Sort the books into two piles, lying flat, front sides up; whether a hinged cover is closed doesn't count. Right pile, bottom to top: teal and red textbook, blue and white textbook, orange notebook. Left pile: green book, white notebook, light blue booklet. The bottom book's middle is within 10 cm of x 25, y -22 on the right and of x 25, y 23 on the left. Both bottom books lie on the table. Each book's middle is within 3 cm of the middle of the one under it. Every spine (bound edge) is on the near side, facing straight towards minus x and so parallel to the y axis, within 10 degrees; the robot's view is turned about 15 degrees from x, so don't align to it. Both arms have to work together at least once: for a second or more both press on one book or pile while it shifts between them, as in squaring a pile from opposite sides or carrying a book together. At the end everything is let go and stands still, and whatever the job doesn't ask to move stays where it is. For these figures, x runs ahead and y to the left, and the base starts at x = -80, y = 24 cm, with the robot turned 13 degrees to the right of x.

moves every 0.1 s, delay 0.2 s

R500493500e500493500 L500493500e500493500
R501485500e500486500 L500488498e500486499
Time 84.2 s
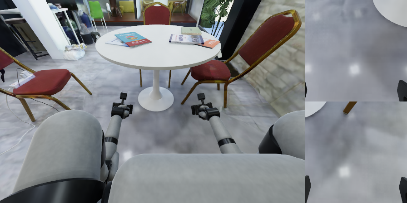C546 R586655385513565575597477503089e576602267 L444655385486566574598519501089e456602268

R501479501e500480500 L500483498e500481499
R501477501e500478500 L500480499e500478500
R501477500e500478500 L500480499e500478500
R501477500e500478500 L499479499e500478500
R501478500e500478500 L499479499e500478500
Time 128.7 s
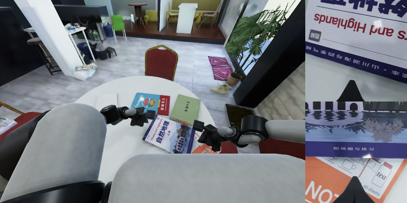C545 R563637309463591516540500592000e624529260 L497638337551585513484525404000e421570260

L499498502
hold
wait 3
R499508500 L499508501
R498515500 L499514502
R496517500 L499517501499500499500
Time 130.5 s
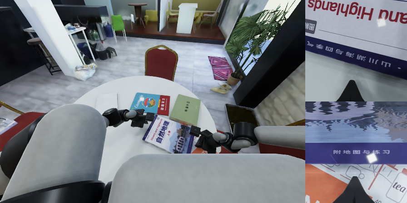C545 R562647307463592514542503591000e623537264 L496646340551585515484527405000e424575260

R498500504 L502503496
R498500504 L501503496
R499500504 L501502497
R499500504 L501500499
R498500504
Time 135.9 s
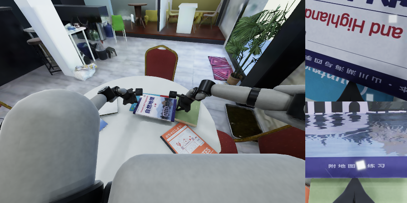C547 R538640360462592508525502597000e599554290 L473639376548585524504526403000e429578277

R461481523503492506500 L515488517502503496500
R461486519503492506500 L516492515502503496500
R461490521502492506500 L516497516501503496500
R459491522502492506500 L515498517501502496500
R461489511502492506500 L518492512502503496500
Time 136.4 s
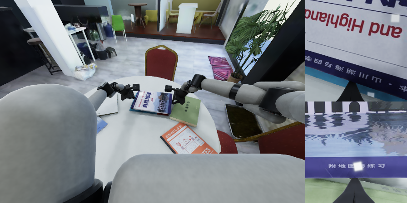C547 R533640375461592507520501598000e588557298 L466641387546584527509526404000e436577285

R464494504501493505500 L522495508502504496500
R466497501501494506500 L523499505502505496500
R467498500501494506500 L524500505502504496500
R467495500502494506500 L524498505503504496500
R466491500502494506500 L524493506503504496500
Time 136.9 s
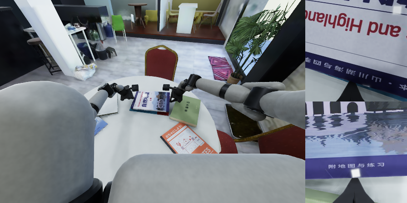C547 R531644379461592506519501598000e581560301 L464646389545585526510524404000e441577289

R466489502502494506500 L524492506503504496500
R466491502502494506500 L524493506503504496500
R466491500502494506500 L524494505503505495500
R467490500502494506500 L524494503502505496500
R467489500502494506500 L524493503502504496500
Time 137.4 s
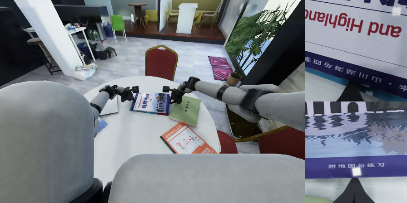C547 R531647379461592506518501598000e580562301 L464648390546585527510525404000e443578290

R467488501502494506500 L524493503502504496500
R467486501502495506500 L524492503502504496500
R467485501502495506500 L524491503502504496500
R467485500502494506500 L523491503502504496500
R467485500502494506500 L524491504502504496500
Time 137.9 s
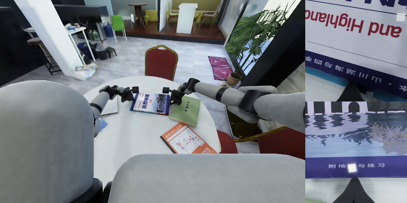C547 R531649379461592506518501598000e579563301 L464649390545585527510526404000e444577291

R467485501502495506500 L524490504502504496500
R467484501502495506500 L523491503502504496500
R467484501502494506500 L523491503502504496500
R479489500501496504500 L514492503502503497500
R491493500501498502500 L505494503501502498500
R499494500501498501500 L498495502501501499500
R507497500500499500500 L492497501500500501500
R509496500 L490495502
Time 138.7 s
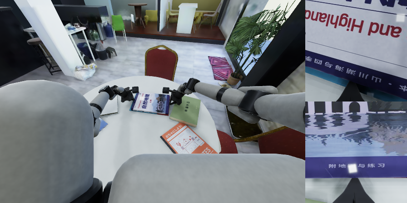C547 R531648379461592506518501598000e580562301 L464649391546584527510526404000e444577291

R508495500 L490493503
R508488498501497499500 L499485502501502500500
R507481497503494499500 L509479501502503500500
R512479497506490497500 L518479498502505500500
R519483496507488496500 L520485496502506501500
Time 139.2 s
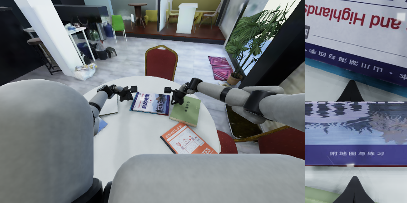C547 R533646378461592507515499599000e583561299 L464646391547584527508527404000e443576291

R523488494508486495500 L525491494502508501500
R526490494510485494500 L529494493502508500500
R526491494510485494500 L530494493503508500500
R526492495510485494500 L530494494503508501500
R525493496510485493500 L529495495503508501500
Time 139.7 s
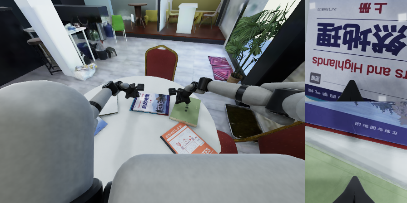C547 R541641374464593509492487599000e593555295 L477639389550583525495532405000e441577289

R524494495510485494500 L530495496503508501500
R523494495510485494500 L534494496504509500500
R525495494511485494500 L535494496504509500500
R524495494511485494500 L534494497504509500500
R524495494510485494500 L534495497504509500500
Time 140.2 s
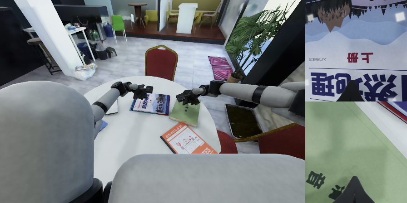C547 R553640370469594516465473590000e601551289 L491640386551583521481535408000e444578289

R523495494509484494500 L534495497505509500500
R523495494510484494500 L534494497505509500500
R523496494510485494500 L533495496504509500500
R523496493510485494500 L534494497504509500500
R523496493510484494500 L532495497504509500500
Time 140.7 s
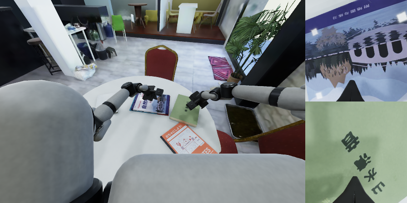C547 R564640366472593525440463571000e606547284 L509639383554582518467540415000e449580292

R523496493509484494500 L533496497504509500500
R523496493509485494500 L533496497504508500500
R523496493509485494500 L534495497504509500500
R522496494508486494500 L530495497504508500500
R518497495508488495500 L527495498503507500500
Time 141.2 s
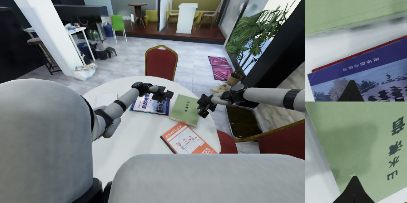C547 R576639361472590534419459543000e610543280 L526639380556582514453545424000e457580295

R513497496506491496500 L520496498503505500500
R510498496504493497500 L514495499502504500500
R505498499502496498500 L507496500
R502498499 L502496502
L500497502
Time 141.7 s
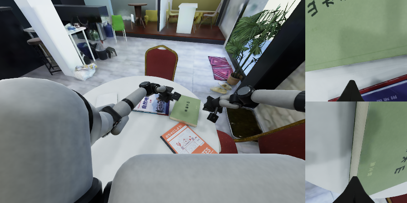C547 R582639360472588538412460527000e612542277 L536639379557581512447547430000e463579297

L499497502
L499497502
L499497501
L500498501
L500498501
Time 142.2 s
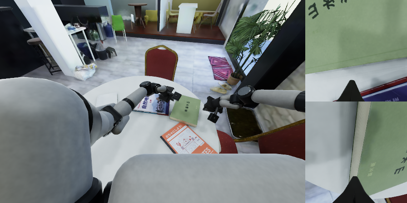C547 R581639360472588538412460527000e612542277 L536639379557582511446547430000e463579298

L500498501
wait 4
R499509500 L499509500
R497517500500501500500 L499517500
R495521498 L500518500500501500500
R494520498 L502513500
R496513500 L503508500
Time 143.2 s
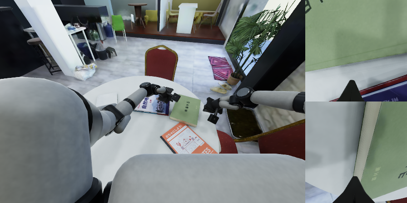C547 R581643358473589537412462527000e611543278 L535643380556582512445547431000e465579298

R496509502 L503506499
R496507503 L503506499
R496508503 L502507499
R496508502 L502506499
R496507502 L503505499
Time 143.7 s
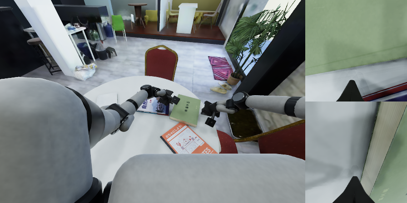C547 R581648358473589537411462527000e610547279 L535647379556582511445547431000e469578299

R496506502 L502504500
R498505502 L501504499
R498504502 L500504499
R498503502 L499503499
R497501502 L499502499
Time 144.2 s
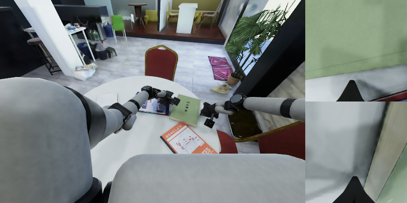C547 R580650358473589537411462527000e610549280 L536649380557582512445548431000e471578300

R497500502 L499502499
R498500502 L499502499
R498501502 L499502499
R498500501 L499502499
R499500500
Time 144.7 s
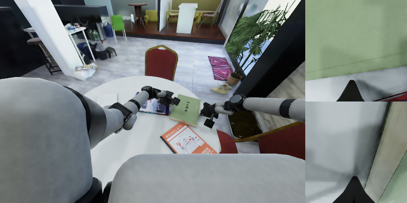C547 R580651359473589537412462527000e609549280 L536649380557582512445548432000e471578300

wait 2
R499498500 L499497499
R499496500 L499493499
R498496501 L500495499
R498497502 L503497500
R497498503 L506497499
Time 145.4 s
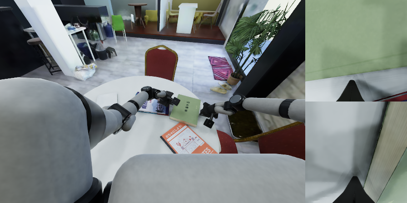C547 R580651359473589537412461527000e609549280 L536649379557581511446548431000e470579299

R495498504 L507497498
R493498504 L508497497
R492498503 L509495499500501499500
R491496503500500501500 L510494498
R487495504501500502500 L513492498501502498500
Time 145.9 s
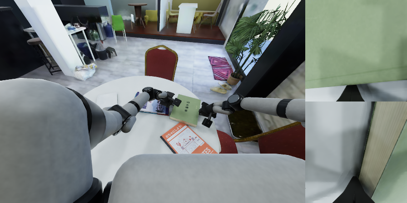C547 R578651360472588538412461527000e609550280 L538650378557582511445548431000e470579299

R482493506501499503500 L516492496500502497500
R477491507502498504500 L519491495500502497500
R472489508502498505500 L522489494500503496500
R466486510503497507500 L526486492501504495500
R466482510503497507500 L528481492501505495500
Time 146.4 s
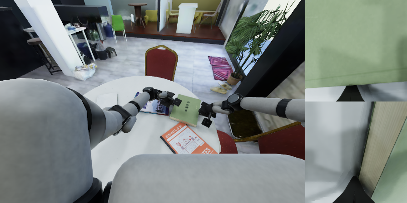C547 R578651360473589537412462527000e609550280 L538650378556582512446547430000e470580299

R465478511503497507500 L529477492501505495500
R465473509503496507500 L529471492501505494500
R467467510503496507500 L530466492501506493500
R469460511504496507500 L531461491501506493500
R470455512504496507500 L530457491502506494500
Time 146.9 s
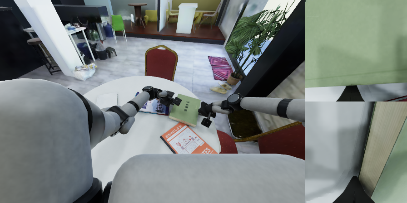C547 R577649359473589537412462528000e609549280 L537647378555583511446546430000e468580298

R469463512504496507500 L530466491502506494500
R468473512504496506500 L529476491502506494500
R468480510503496506500 L528483489501506494500
R468480509503496507500 L529483489500506494500
R468480509503496507500 L529483489501506494500
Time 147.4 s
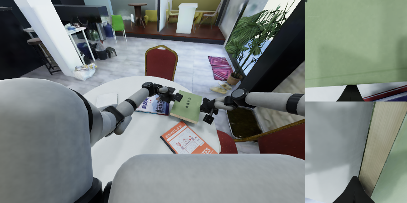C547 R577642360473589538412462527000e611545278 L537640379555582512446547430000e465579298

R468480510503496507500 L529483489501505494500
R468480510503496507500 L529482490501505494500
R468480510503497507500 L529482490501506494500
R468480510503497507500 L530482490501506494500
R468480510503496507500 L529482490501506494500
R462480506503494507500 L523483485501505494500
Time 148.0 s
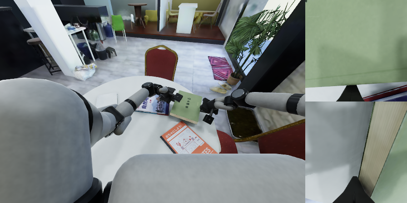C547 R577643360473589538412462528000e611545278 L537640378555582512446547430000e464580297

R457480503503494507500 L516483480501504494500
R447480498503492506500 L506485473500502494500
R442481496503490506500 L500487468499500494500
R449479500504492507500 L506488473499502494500
R451478501504492506500 L506489472500502494500
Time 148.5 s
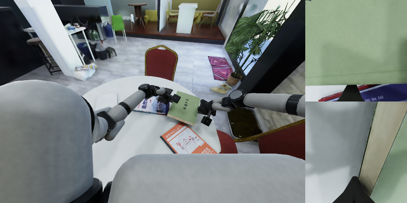C547 R571643356472589535411462525000e611544278 L532639375555582515449547428000e456582293

R447478499504491506500 L502487469500501494500
R443479496504490506500 L498488465500501494500
R451480499504492506500 L507490472499502494500
R451479499504492506500 L506491472499502494500
R447479497504491506500 L503487469500501493500
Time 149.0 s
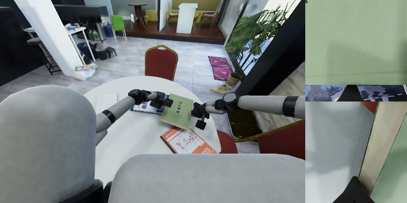C547 R559643350468589532409461517000e611545278 L518640366553582519455547424000e440583282

R441480493503490506500 L497488466500500494500
R450480497503492506500 L506490474499501494500
R449479497503492506500 L506488475499501493500
R446479494504491506500 L502484472500500492500
R439480489503489507500 L495485469500500493500
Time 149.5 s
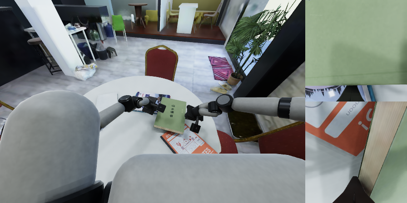C547 R550643346466589530408462511000e610545279 L508641358552583523460547421000e431581274

R448481491502491507500 L506488476500501494500
R449481491502491507500 L506488477500501494500
R446481489502490506500 L503484474501500493500
R439482484502489506500 L496485471500499493500
R449482489502491507500 L506486479500501493500
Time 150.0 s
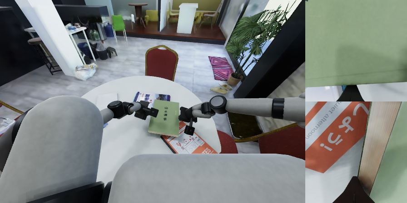C545 R543640344464589528408462503000e613545283 L500638352550582528467547418000e426573267

R449482487501491507500 L506486479500501493500
R446482485501491507500 L503483476501499492500
R439483479501489507500 L496485472501498493500
R449483484501491507500 L507486480501501493500
R450483484500491507500 L506487480500501493500
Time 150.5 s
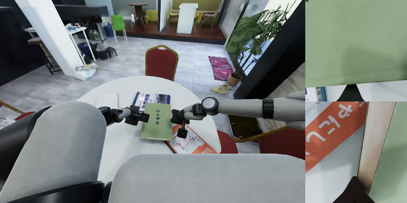C545 R531640340462589525408462495000e610547286 L487638343547582532474548416000e418562260

R446484481500491506500 L504484478501499492500
R440484477500489506500 L497485474501499493500
R440485475500489507500 L497488473500499493500e497463496
R441486474500489507500 L498489472500499492500
R440485474500489507500 L498487476501498492500
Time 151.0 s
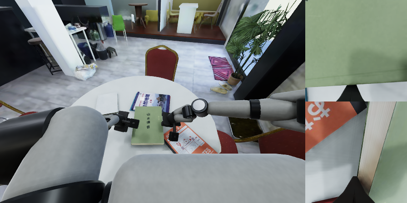C545 R516640334460589522409462486000e605552290 L472640332543583536483547413000e414546255

R452483481500492507500 L510484489502500492500
R454486480499492507500 L512488485501501492500
R451488477499491506500 L509490481502500490500
R442488472499489506500 L500492478501497491500
R453485477499491507500 L510492485500499492500
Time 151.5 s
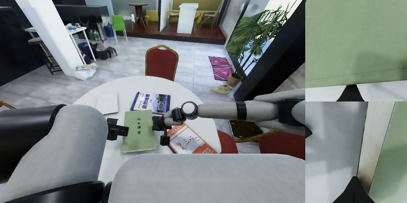C545 R503641328458589518410462478000e599556294 L460640324540582541489548413000e414535254

R455485479499492507500 L513492489501500492500
R455488479499492507500 L513492489502500490500
R453489476499491507500 L510494486501499490500
R459487478499492507500 L516493490501500491500
R464487481499493506500 L521493495502501491500
